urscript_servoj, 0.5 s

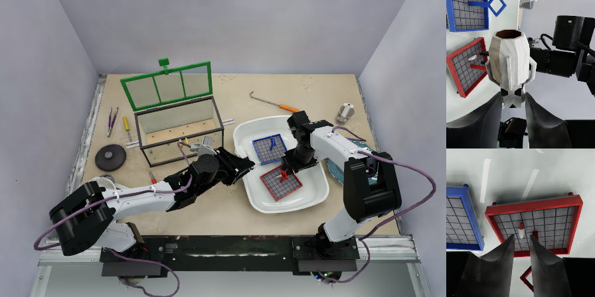R joints 14 94 58 -54 1 84, 253 -205 52, 1 -2 -100, -94 -35 0, 18. L joints -58 80 36 25 -9 -89, 220 -59 174, 63 -70 -33, 17 -29 94, 28. Camera -150 22 976, 47 0 -88, -1 -100 0
servoj([0.2508, 1.6349, 1.0146, -0.9386, 0.0108, 1.4621]) # right
rq_move(203) # right
servoj([-1.0118, 1.3991, 0.6275, 0.4329, -0.1515, -1.5556]) # left
rq_move(175) # left

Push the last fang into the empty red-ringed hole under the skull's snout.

servoj([0.2513, 1.6404, 1.0067, -0.9192, 0.0176, 1.4619]) # right
rq_move(202) # right
rq_move(255) # left
